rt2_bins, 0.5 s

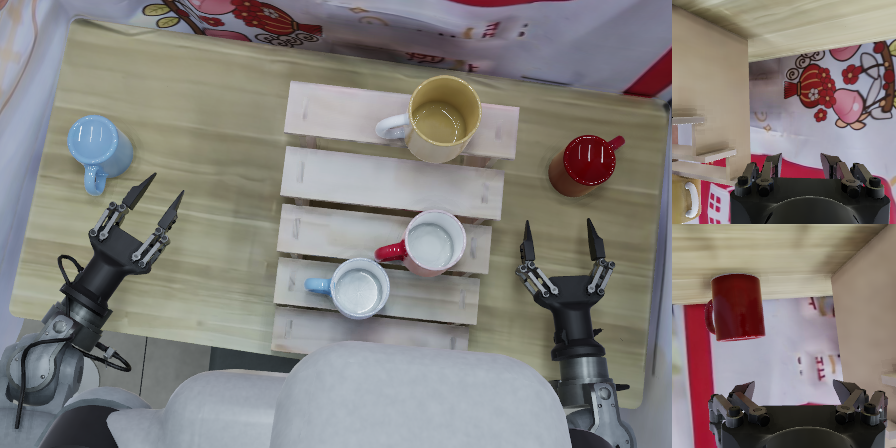R 322 -286 158, 98 15 -13, -13 99 9, 89. L 316 261 207, 88 -46 -9, 46 89 2, 46. Camera 108 10 1320, 16 1 -99, 8 -100 0

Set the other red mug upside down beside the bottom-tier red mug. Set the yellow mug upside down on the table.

0 104 154 151 130 124 161 0 136 81 161 129 125 88 124
